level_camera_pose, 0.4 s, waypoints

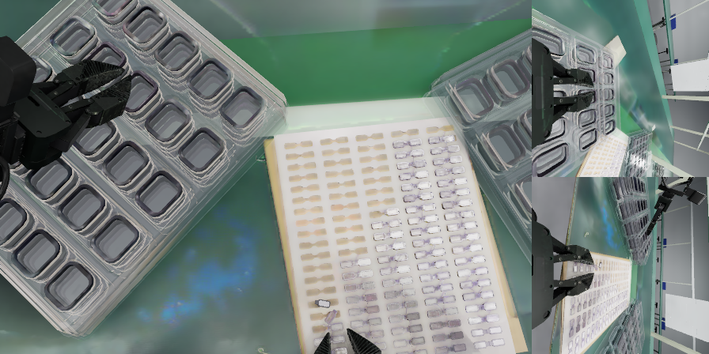R 88 850 23, -14 45 88, 98 -4 18, 22. L -176 784 329, 55 57 61, 73 2 -68, 11. Camera 863, 0 97 25, 100 0 0
R522712256486545588598496518022 L456696332555557561573502432011

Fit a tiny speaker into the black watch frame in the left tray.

R522714256485545588598496518022
